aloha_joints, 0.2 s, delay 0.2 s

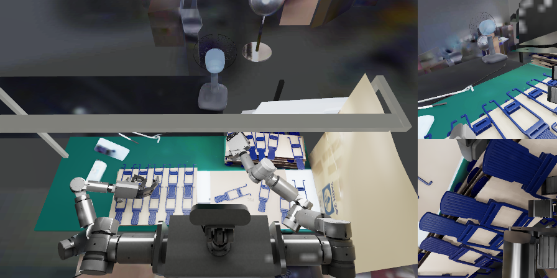R joints -66 97 -145 94 141 55 15, 567 -136 197, 13 -36 -92, -98 10 -17, 75, tips -58 -48 146, -86 -145 147, -49 -141 138, -6 -90 64. L joints -84 -48 -123 91 -114 -117 -22, 384 409 194, 87 9 -48, 13 -99 5, 111, tips -60 56 144, -87 180 129, -66 207 125, -11 105 32. Camera -133 18 1370, 55 2 -84, 1 -100 -1
[-1.470, -0.834, -2.142, 1.591, -1.989, -2.041, -0.386, 0.86, -0.060, 0.056, 0.144, -0.087, 0.180, 0.129, -0.066, 0.207, 0.125, -0.011, 0.105, 0.032, -1.156, 1.699, -2.536, 1.636, 2.455, 0.965, 0.255, 0.61, -0.058, -0.048, 0.146, -0.086, -0.145, 0.147, -0.049, -0.141, 0.138, -0.006, -0.090, 0.064]

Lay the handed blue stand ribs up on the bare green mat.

[-1.649, -1.040, -1.960, 1.614, -1.924, -1.764, -0.782, 0.69, -0.059, 0.064, 0.141, -0.080, 0.166, 0.130, -0.059, 0.194, 0.128, -0.011, 0.105, 0.032, -1.149, 1.742, -2.665, 1.668, 2.542, 0.919, 0.195, 0.59, -0.058, -0.048, 0.146, -0.086, -0.145, 0.146, -0.049, -0.141, 0.138, -0.006, -0.090, 0.064]
